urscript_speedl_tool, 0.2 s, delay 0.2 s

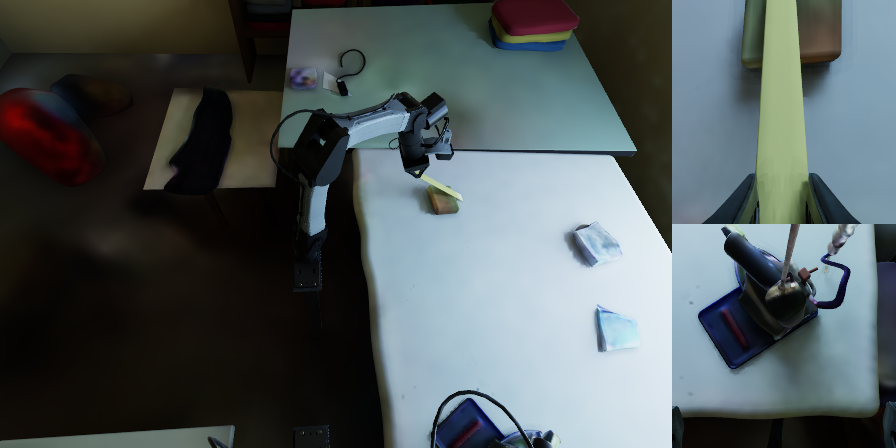R 224 648 -84, 48 87 5, 9 1 -100, 98. L 230 809 669, 30 95 3, 8 1 -100, 25. Camera 967, 0 85 52, 100 0 0

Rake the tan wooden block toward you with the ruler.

speedl(in_tool([0.000, 0.000, 0.000, 0.00, 0.00, 0.00]), a=5) # right
rq_move(0) # right
speedl(in_tool([-0.105, -0.003, -0.043, 0.00, 0.00, -0.01]), a=5) # left
rq_move(255) # left
